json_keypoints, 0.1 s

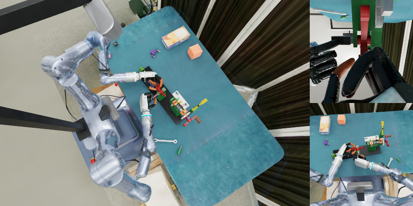R 326 7 121, 59 13 -80, -13 99 6, 18, tips -35 95 111, -58 112 138, -43 77 79, -57 76 66, -73 78 56. L 367 37 159, 13 -99 -7, 99 13 0, 27, tips 13 94 119, 35 123 141, 30 83 80, 44 81 69, 59 84 56. Camera 197 -224 1051, 12 20 -97, 87 -50 0
{"right": {"points": [255.0, -8.3, 216.0, 328.6, -11.8, 119.4, 323.5, 26.1, 121.7], "thumb": [-34.7, 95.5, 111.2], "index": [-57.7, 112.2, 138.0], "middle": [-42.6, 77.1, 78.7], "ring": [-56.9, 76.2, 66.1], "little": [-72.6, 78.1, 56.4]}, "left": {"points": [352.0, 155.4, 167.0, 390.5, 39.7, 158.5, 344.2, 33.7, 158.5], "thumb": [13.2, 94.0, 119.2], "index": [34.8, 123.3, 141.3], "middle": [30.0, 83.4, 79.8], "ring": [44.4, 81.4, 69.3], "little": [58.5, 84.3, 56.3]}}

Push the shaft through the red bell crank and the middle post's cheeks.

{"right": {"points": [255.1, -7.7, 214.9, 328.3, -9.2, 118.3, 323.7, 24.8, 120.4], "thumb": [-34.9, 95.3, 111.5], "index": [-57.7, 112.4, 138.1]}, "left": {"points": [352.0, 155.2, 166.9, 392.9, 39.8, 158.6, 341.6, 33.2, 158.5], "thumb": [12.9, 94.6, 118.3], "index": [34.8, 123.2, 141.2]}}
